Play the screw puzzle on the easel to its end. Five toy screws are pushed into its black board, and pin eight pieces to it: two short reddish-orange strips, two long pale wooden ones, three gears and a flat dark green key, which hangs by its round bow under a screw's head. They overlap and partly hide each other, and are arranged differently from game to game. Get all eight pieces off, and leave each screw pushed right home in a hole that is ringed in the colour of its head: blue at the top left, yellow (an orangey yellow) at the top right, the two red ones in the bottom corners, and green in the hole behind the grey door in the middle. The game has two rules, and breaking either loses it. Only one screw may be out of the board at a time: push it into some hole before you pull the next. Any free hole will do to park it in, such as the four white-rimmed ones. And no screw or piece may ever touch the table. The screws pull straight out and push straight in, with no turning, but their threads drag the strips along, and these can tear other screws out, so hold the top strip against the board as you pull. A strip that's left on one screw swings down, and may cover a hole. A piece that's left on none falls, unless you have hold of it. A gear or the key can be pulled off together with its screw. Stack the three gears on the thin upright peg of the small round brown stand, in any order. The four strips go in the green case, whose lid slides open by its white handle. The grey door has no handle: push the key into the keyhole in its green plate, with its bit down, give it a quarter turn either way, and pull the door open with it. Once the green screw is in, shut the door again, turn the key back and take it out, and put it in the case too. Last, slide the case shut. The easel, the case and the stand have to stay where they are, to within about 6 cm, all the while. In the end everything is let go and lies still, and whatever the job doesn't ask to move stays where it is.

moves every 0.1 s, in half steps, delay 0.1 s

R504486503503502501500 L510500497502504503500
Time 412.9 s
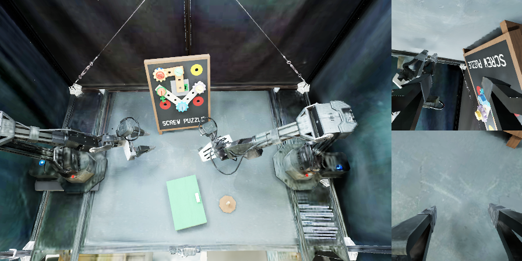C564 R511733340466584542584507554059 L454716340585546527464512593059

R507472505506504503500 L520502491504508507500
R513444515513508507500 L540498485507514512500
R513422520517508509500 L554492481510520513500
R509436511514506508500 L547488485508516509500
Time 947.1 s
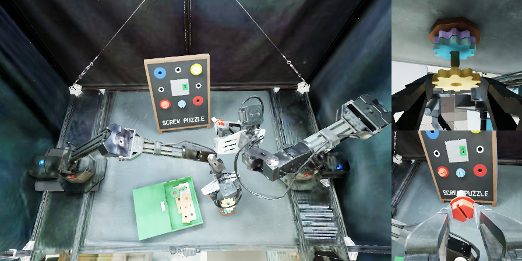C564 R517653327456544578589528535023 L532727275535564432589499545052

L499502489
L497504490
L497506490
L498510492
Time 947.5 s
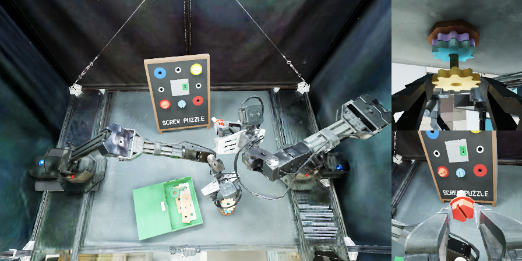C564 R517653327456544578589528535023 L532728275536564432589499546052

L497512490
L496516493
L494522490
L495526491
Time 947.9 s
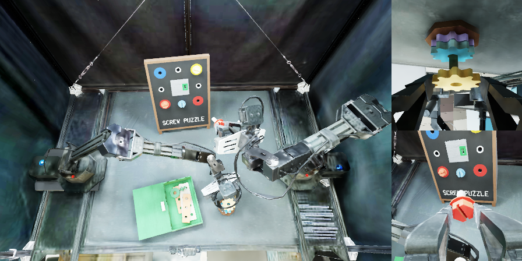C564 R517653327456544578589528535023 L532728275537563432589497546052

L494526490
L494524490
L494524490
L492518491
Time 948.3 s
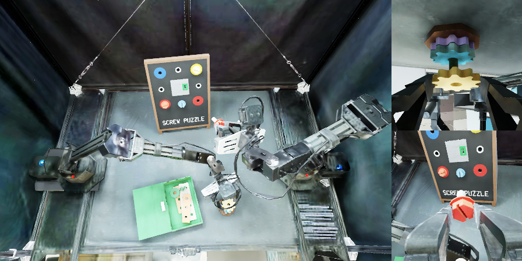C564 R517653327456544578589528535023 L532730275537563432589497546052

L493518492
L495514491
L495514491
L494516494
L495514491
L494516494
L496514493
L495516491
L494514494
L494516494
L493516492
L494516494
L494514494
L493516492
L494514494
L494514494
L496514493
L496510493
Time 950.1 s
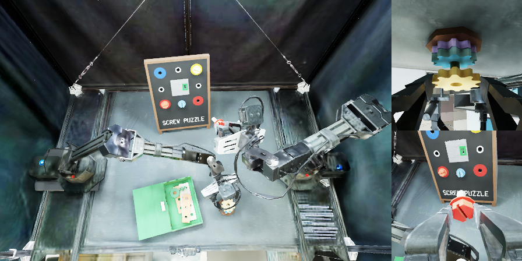C564 R517653327456544578589528535023 L532731274536564432589498546052

L498506497
L498502497
L500502496
hold
L498502497
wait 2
L501502497506500503490
L500506496515500510490
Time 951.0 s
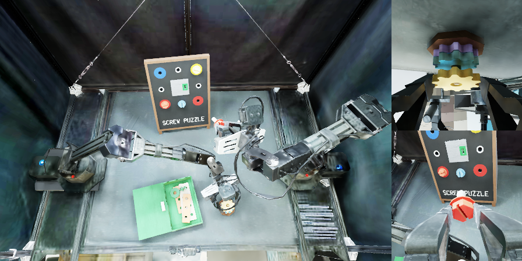C564 R517653327456544578589528535023 L531732274536564432589499546052

L500506496520500512490
L502500495524502510490
L503500498524502510490
L504500495524502510490
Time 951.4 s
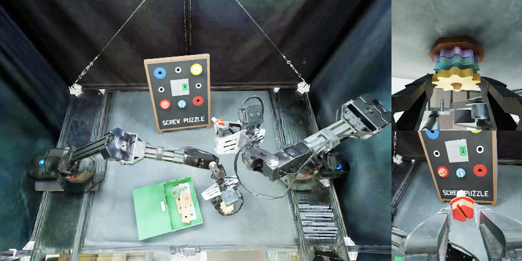C564 R517653327456544578589528535023 L531734274531574440589500546052

L504502495517502506490
L505504497511502503490
L505506497
L504510495
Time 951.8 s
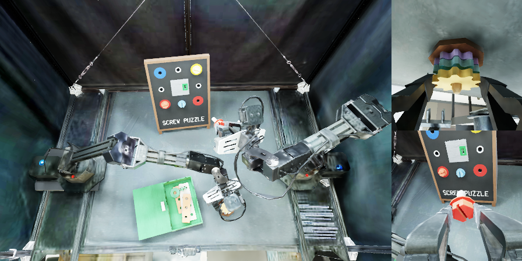C564 R517653327456544578589528535023 L531735274526580447590500545052

L503514498
L505518497
L500500500
L500500500500500500490
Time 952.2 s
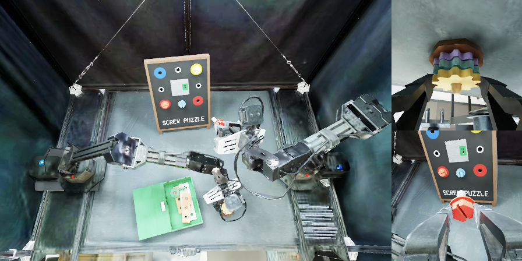C564 R517653327456544578589528535023 L531735273527580446589500545052

hold
hold
R503496501497500499490 L501502502500500500514
R504490500 L500502500500500500508
R506490499 L500502500500500500506
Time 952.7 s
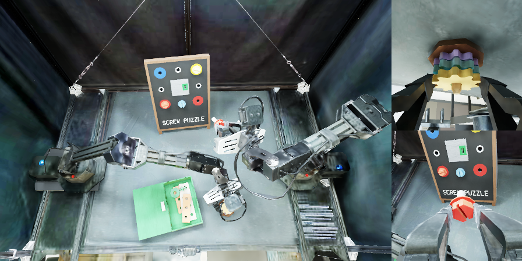C564 R517653327456545578590528535023 L531735273527580446589500545054

R504490500
R503494501 L502492503
R503492501 L502482503
R503492501 L503470505501498497500
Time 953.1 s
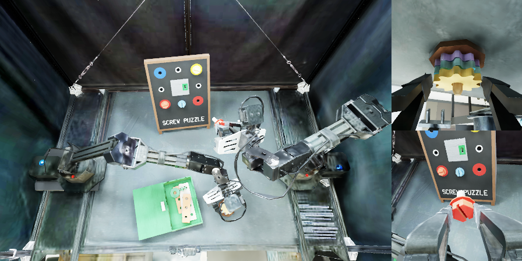C564 R518653327456545578590528534023 L531736273526580446590501545058

R503492501 L508458514
R503494501 L506440515
R503494501 L505422518
R503492501 L491416512503500496500
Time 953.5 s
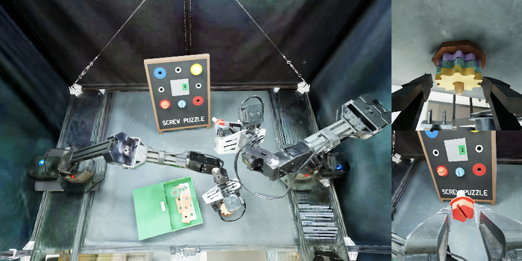C564 R518653327456545578590528534023 L530734273524581447590502544058

R503494501 L475418509505500497500
R498508508499504498490 L452434509513502499493
R493522516501506493490 L433450508520504503493
R490524515501506493490 L446460505517504502495
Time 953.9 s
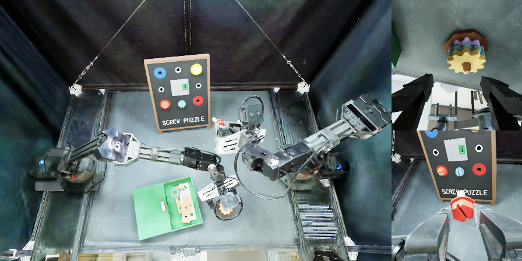C564 R518654327457545578590527534023 L524726275522584451590501543054

R489532525502508492490 L440468504517504502494
R488538532502512492490 L430474507519504505495
R486546540503514489490 L422476507522504506500
R491534528502510492490 L447478504515502503500
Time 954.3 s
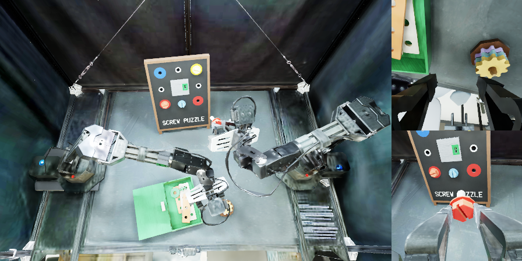C564 R516658332463546581593522529023 L511724275516590460592501539047

R487540535501512490490 L445482503515504503495
R482548542502516487490 L436482508518504504495
R479560557504520486490 L422480507524504505500
R486538540501514493490 L445482503515504503500
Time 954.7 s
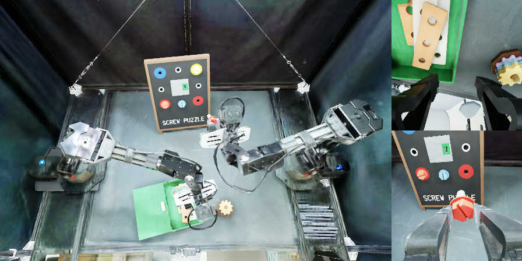C564 R513666338473547584596515522023 L500723275511595469593501536043

R486536540502514492490 L442484503516504505500
R482542542501516490490 L433486508519504505500
R479554553503520489490 L423484509524504505500
R487536542502516495490 L446486505517504502500
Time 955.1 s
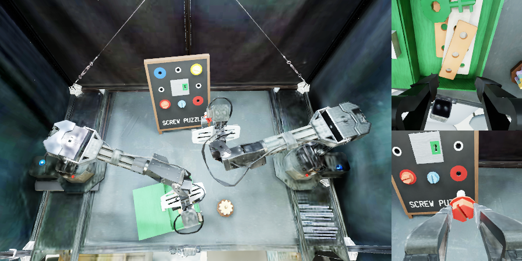C564 R510674345484547587599508514023 L488722275506598480594501533042

R486536540502516492490 L446488505515504503493
R482538545504516491490 L439490509519504505493
R477548554505520488490 L427488509522504506500
R481550564505520488490 L434488505519504505500
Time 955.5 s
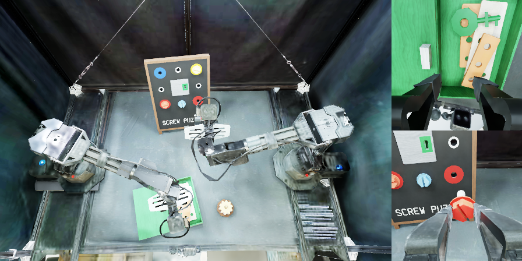C564 R507683352495546589600500505023 L477720276502599490596501529036

R481548561505520488490 L446490505516504505500
R486538556504518491490 L457492508515502503500
R490524540503512494490 L471494509510500501500
R491516533502508495490 L483494507507500501500
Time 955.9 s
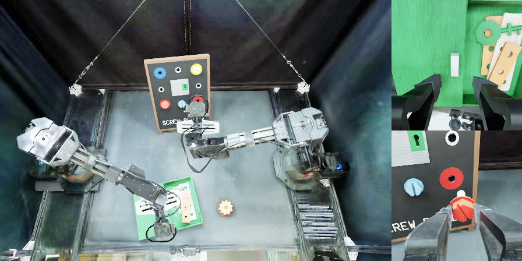C564 R504692362509543590600493494023 L467720275498600499596502526036

R492512530503506496490 L492496507
R494510531501508497490 L494496506
R495504528502506499490 L496496505
R498502524502506499490 L497496504
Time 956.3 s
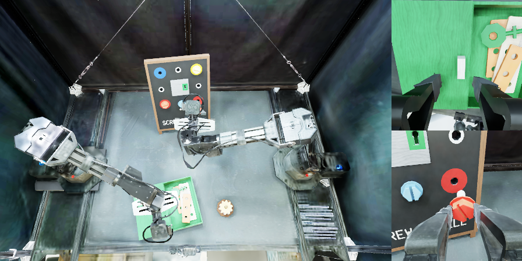C564 R502696366513542590599489490023 L465719275497600501597502526036

R499498514 L498496505
R499496514 L500496504
R499496514 L500496504
R497496520501504502490 L502496503
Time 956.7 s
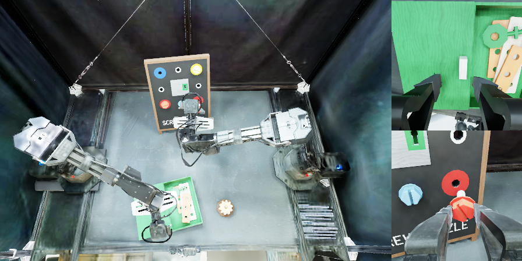C564 R502698369515542590599488489023 L465719276497600501597502526036

R497494515 L500498504
R501490511 L503496505
R501488506 L503496505
R503488501 L506498506
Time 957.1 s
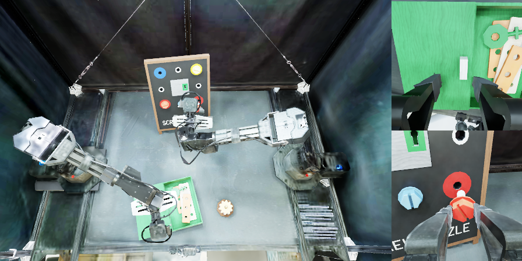C564 R501699371516542589598488488023 L464719276497600501597503526036

R503488498 L508496507
R503488501 L508494507
R503490501 L507494505
R503490501 L509494504
R503490501 L507496505
R503488501 L509494504
R503490501 L508496502
R503488501 L509496504
R503490501 L507496505
R503488501 L510494506
R503490501 L509496504
R503488501 L508496507
R502490499 L509494504
R503488501 L507496505
R503490501 L507496505
R502490499 L509496504
R502490499 L509494504
R500490500 L509494504
R500490500 L509494504
R500490500 L510494506
R500490500 L507496505
R500490500 L509496504
R500490500 L508496502
R500490500 L507496501
R500490500 L507496501
R500490500 L508496502
R501490506500498504490 L508496502
R501490513 L508496502
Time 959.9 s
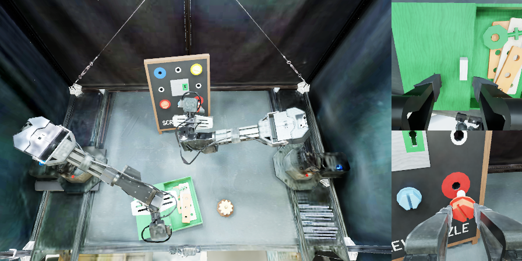C564 R502699371517541589598488487023 L464719276497600502597502526036

R503494517498498505490 L507496501
R507498517 L506496503
R507498517 L506496503
R507504517 L508494502
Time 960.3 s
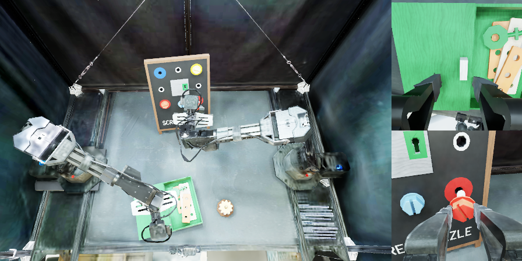C564 R501698373515542589599490489023 L464719276497600502597502526036

R508502514 L507496501
R504504516 L507496501
R503508514 L506496503
R503508514 L506496503
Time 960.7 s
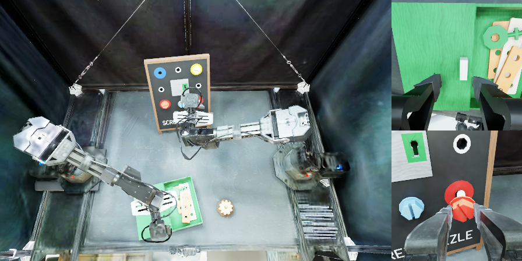C564 R501698374514542589599490489023 L464719276497600502597502526036

R503506514501502497490 L506496503
R505506513 L507496501
R503504514 L507496501
R504508516 L508496502
R500510512 L506496503
R498512505 L508496502
R499514507 L507494501
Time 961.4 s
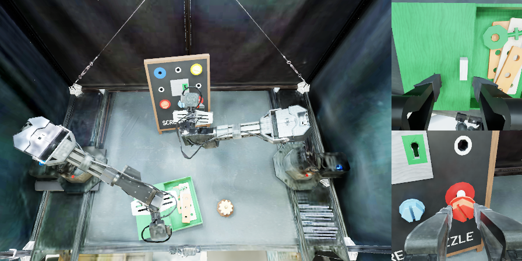C564 R501698375515542589599490488023 L464719276497600502597502526036

R499514507 L508496502
R499516507 L506496503
R500514512 L506496503
R498510517 L505496502
R504506519500498500490 L507496501
R507502521500494504490 L508496502
R508502523500494504490 L507496501
R511504524499490507490 L505496502
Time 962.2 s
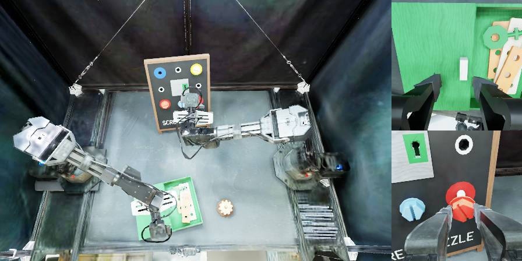C564 R501699375513543590599491491023 L464719276497600502597502526036

R515508526500486509490 L508494502
R517510527500486509490 L508494502
R518508531500482509490 L507496501
R520514535500480509490 L508494502
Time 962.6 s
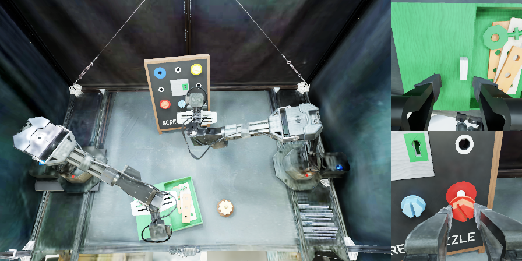C564 R502699375501543590600496500023 L464719276497600502597502526036

R515510535499486507490 L505496502
R500500500500500500490 L508494502
R500500500500500500490 L507494501
L506496503
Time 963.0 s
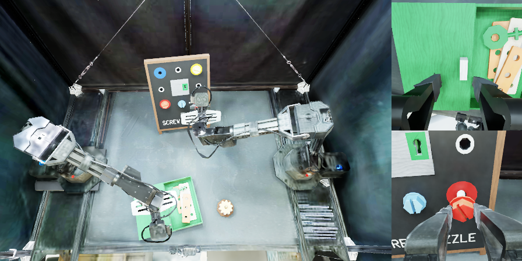C564 R503698375493544590600500508023 L464719276497600502597502526036

R499506503 L505496502
R504506503 L505496502
R506504503 L507496501
R505506502 L508496502
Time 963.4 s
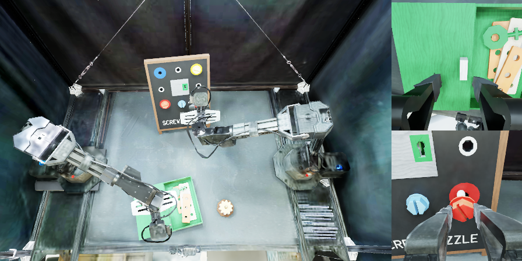C564 R502698375492543590600501509023 L464719276497600502597502526036

R505506502 L505496502
R504504495 L505496502
R505506493500502496490 L506496503
R505508488500510491490 L506496503
R501510486500516488490 L506496503
R495514482499522487490 L505496502
R493518483499524482490 L508494502
